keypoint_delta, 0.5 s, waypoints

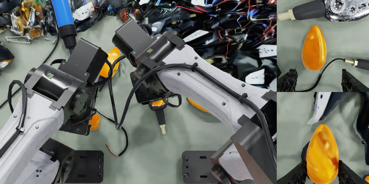R 33 842 175, 0 100 0, 96 0 27, 40. L -126 821 125, 1 100 1, 20 -1 98, 55. Camera 882, -1 98 20, 100 1 0

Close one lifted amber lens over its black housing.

R500501500505499499496499497 L500509495499501502499499493
